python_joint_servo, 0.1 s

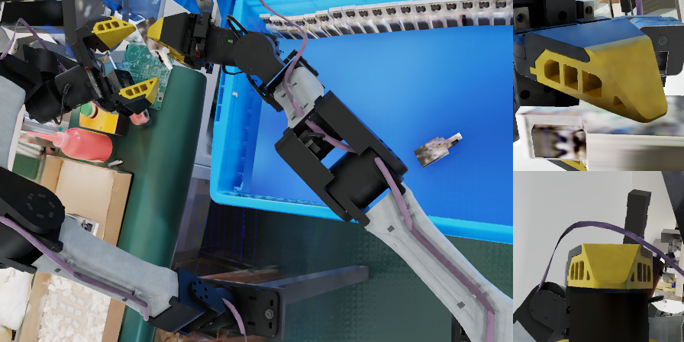R joints 43 167 123 76 -36 113, 428 296 340, 11 90 43, 0 43 -90, 23. L joints 35 120 95 -76 69 -68, 396 319 350, 48 -80 -36, 88 45 17, 94. Camera 147 -192 882, 11 48 -87, 6 -88 -47
right.servo_j([0.744, 2.918, 2.148, 1.333, -0.625, 1.974])
right.gripper.move(0.023)
left.servo_j([0.611, 2.091, 1.666, -1.331, 1.200, -1.186])
left.gripper.move(0.094)

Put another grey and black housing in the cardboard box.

right.servo_j([0.773, 2.915, 2.163, 1.289, -0.602, 1.949])
right.gripper.move(0.010)
